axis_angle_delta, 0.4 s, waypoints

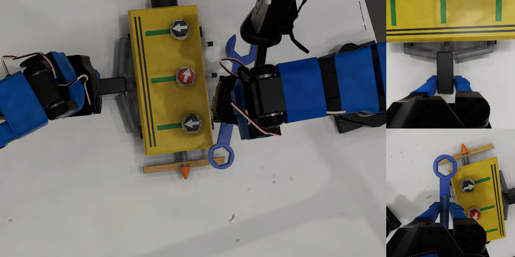R 17 -126 87, 0 2 -100, 39 92 1, 14. L 72 16 30, 7 -26 -96, -99 13 -11, 20. Camera 1 -5 717, 0 -13 -99, -24 -96 12

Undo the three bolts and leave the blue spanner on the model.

right position: 0.0 -0.2 0.0; rotation: 0.00 0.02 -1.00 43.3; gripper: 0.0
left position: 0.1 0.0 0.0; rotation: 0.41 -0.53 -0.74 0.6; gripper: 0.0
